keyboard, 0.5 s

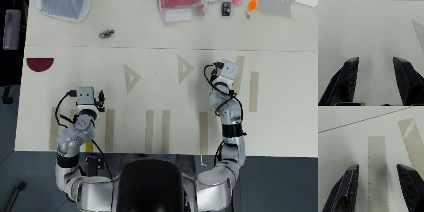R 252 827 242, 27 65 71, 94 0 -35, 45. L -207 789 154, 0 63 77, 100 0 0, 41. Camera 857, 2 99 14, 100 -2 0

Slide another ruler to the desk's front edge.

R> d3 f19 w6
